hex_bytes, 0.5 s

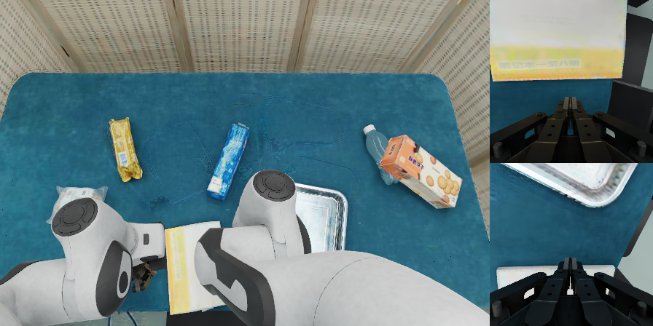R -2 809 84, -16 96 -24, 26 -19 -95, 1. L -217 809 49, 11 98 -18, 16 -20 -97, 1. Camera 880, 1 93 37, 100 -1 0

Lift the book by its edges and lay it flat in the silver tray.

7FA7FF803800800800FFF8058047FC800800800FFF
